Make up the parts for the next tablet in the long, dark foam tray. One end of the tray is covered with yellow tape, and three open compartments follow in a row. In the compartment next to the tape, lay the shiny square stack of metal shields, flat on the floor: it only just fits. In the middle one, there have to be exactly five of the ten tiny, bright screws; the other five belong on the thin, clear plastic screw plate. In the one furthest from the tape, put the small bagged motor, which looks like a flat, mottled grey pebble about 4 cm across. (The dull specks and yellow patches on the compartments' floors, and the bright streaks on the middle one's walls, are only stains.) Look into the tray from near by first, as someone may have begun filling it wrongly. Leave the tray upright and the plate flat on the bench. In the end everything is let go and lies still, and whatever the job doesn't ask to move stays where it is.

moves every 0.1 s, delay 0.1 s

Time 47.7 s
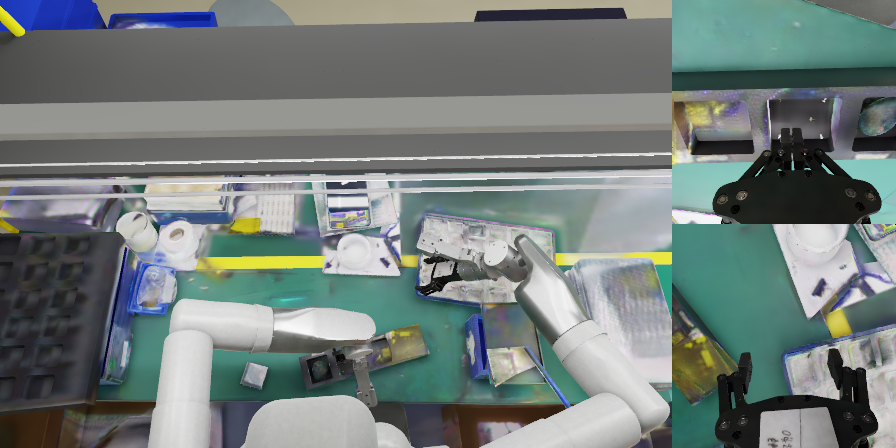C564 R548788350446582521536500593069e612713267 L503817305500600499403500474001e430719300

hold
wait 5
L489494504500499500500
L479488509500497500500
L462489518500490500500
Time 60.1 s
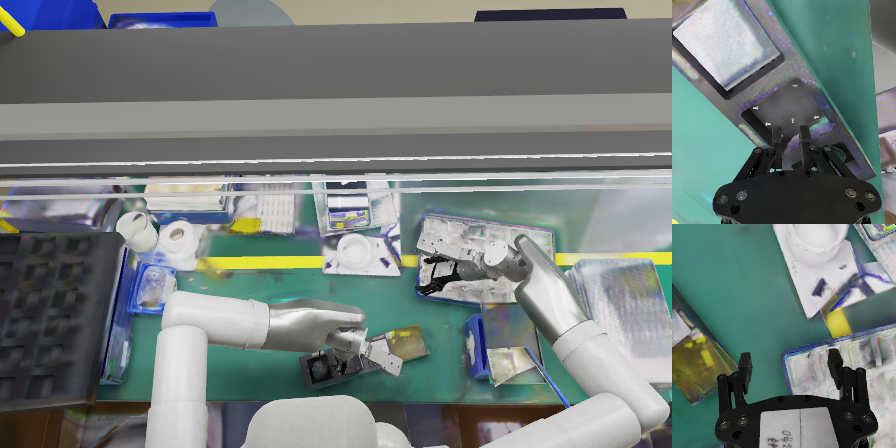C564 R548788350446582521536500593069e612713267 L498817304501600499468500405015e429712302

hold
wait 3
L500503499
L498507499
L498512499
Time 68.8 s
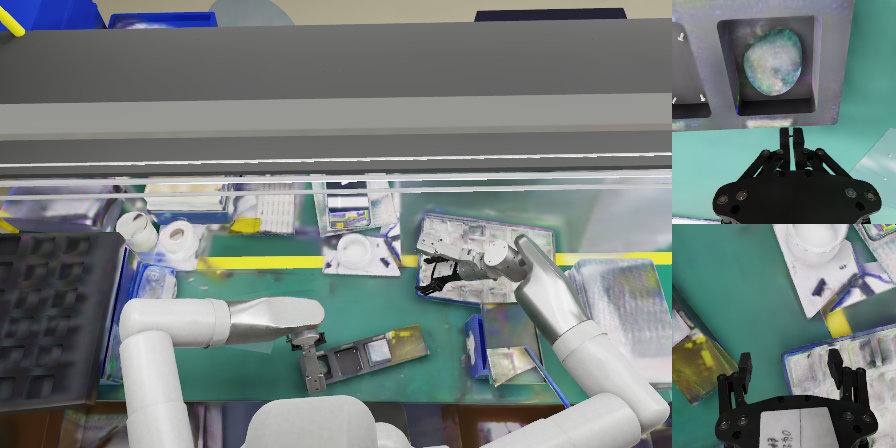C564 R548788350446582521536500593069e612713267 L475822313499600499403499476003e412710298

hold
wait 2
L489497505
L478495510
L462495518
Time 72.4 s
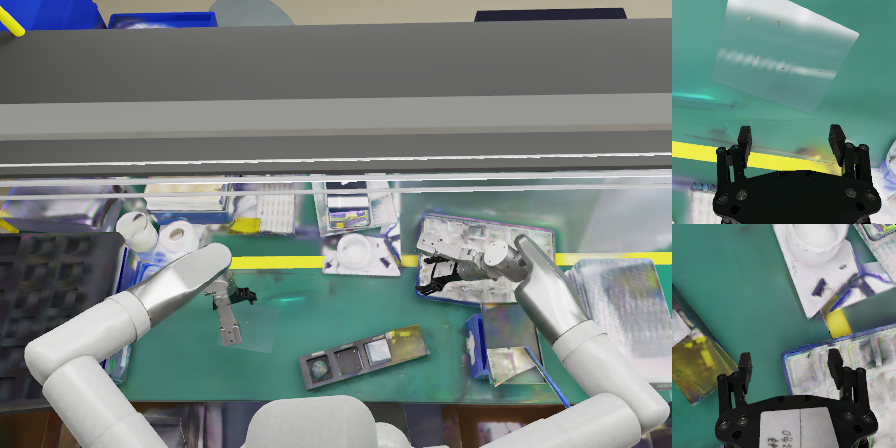C564 R548788350446582521536500593069e612713267 L428803337499600499403499477069e386698283

hold
hold
hold
hold
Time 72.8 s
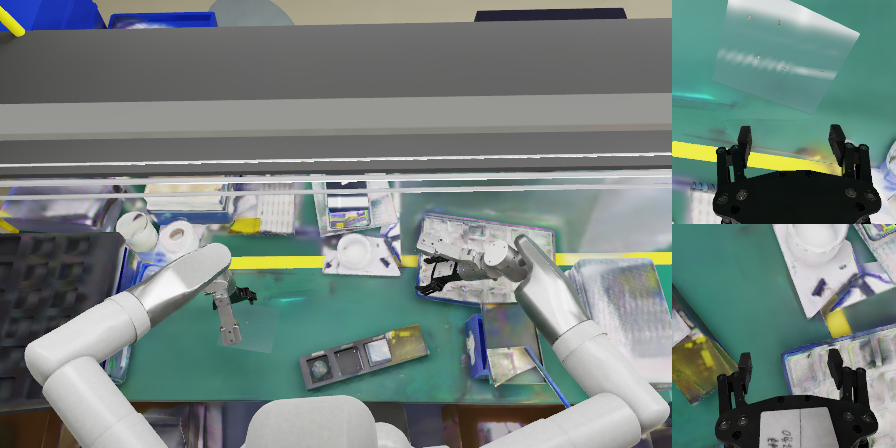C564 R548788350446582521536500593069e612713267 L428803337499600499403499476069e386698283

hold
hold
hold
hold
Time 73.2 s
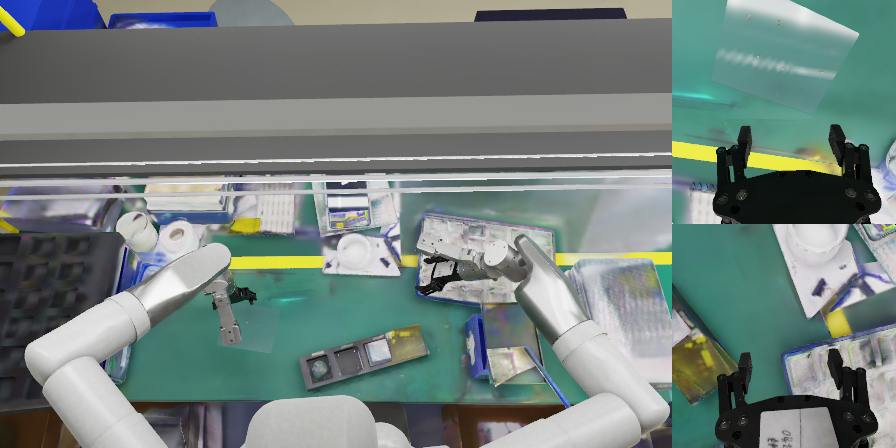C564 R548788350446582521536500593069e612713267 L428803337499600499403499476069e386698283

hold
hold
hold
hold
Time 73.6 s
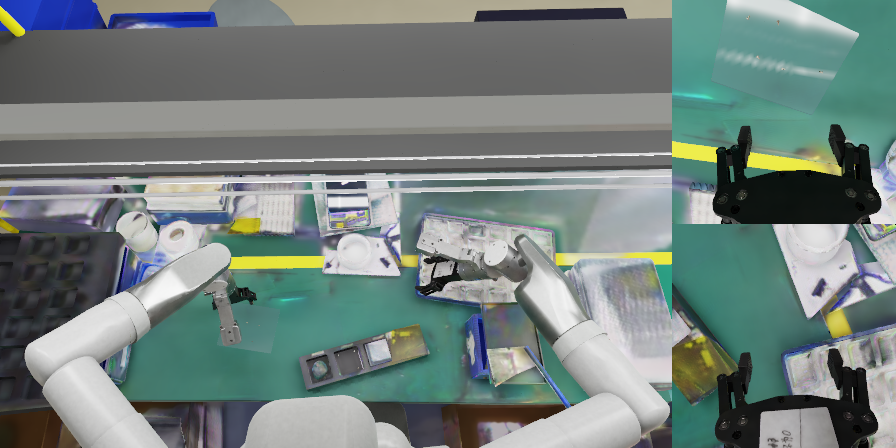C564 R548788350446582521536500593069e612713267 L428803337499600499403499476069e386698283

done
